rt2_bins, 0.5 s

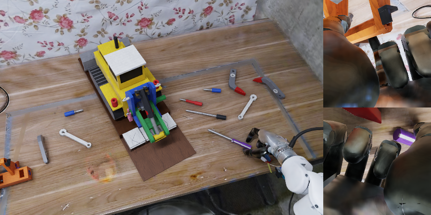R 392 -323 13, 49 48 -73, -70 71 0, 29, tips 51 -134 243, 53 -174 242, 48 -134 149, 70 -130 139, 78 -143 115. L 524 500 104, 39 -48 -78, 91 13 38, 32, tips -26 136 239, -27 177 240, -7 147 143, 14 148 139, 24 161 123. Camera 64 92 893, 54 -16 -83, -29 -96 0

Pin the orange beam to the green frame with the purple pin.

0 129 129 127 128 127 129 255 130 122 125 129 135 125 128 128 128 128 128 128 128 128 128 129 127 130 128 127 128 255 130 133 126 130 122 125 128 128 128 128 128 128 128 128 128
